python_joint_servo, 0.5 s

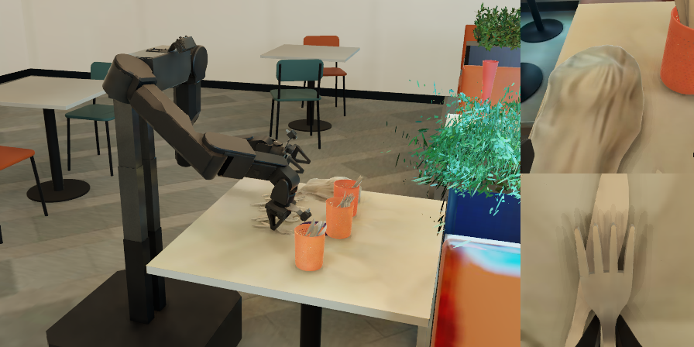R joints -58 14 90 -65 -98 -58 67, 439 -79 16, -26 4 -96, -14 -99 0, 9. L joints -4 -6 2 104 4 1 -32, 440 251 117, 92 5 -38, 4 -100 -2, 99. Camera 1003 -1722 833, -33 88 -34, 94 35 0
right.servo_j([-1.020, 0.239, 1.571, -1.130, -1.718, -1.012, 1.169])
right.gripper.move(0.009)
left.servo_j([-0.077, -0.097, 0.039, 1.822, 0.074, 0.017, -0.564])
left.gripper.move(0.099)

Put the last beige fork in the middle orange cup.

right.servo_j([-1.080, 0.266, 1.556, -1.310, -1.707, -1.163, 1.147])
right.gripper.move(0.004)
